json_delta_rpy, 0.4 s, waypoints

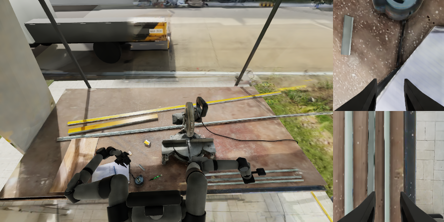R 194 -619 111, -1 -48 -88, -100 2 0, 25. L 354 249 81, -32 -36 -88, -75 66 0, 29. Camera -119 -39 1187, 68 -3 -73, -6 -100 -1

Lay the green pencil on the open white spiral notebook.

{"right": {"position": {"x": 0.0, "y": 0.0, "z": 0.1}, "grip": 0.29}, "left": {"position": {"x": -27.0, "y": -81.4, "z": -4.5}, "rotation": {"roll": -2.2, "pitch": 1.8, "yaw": 26.5}, "grip": 0.34}}
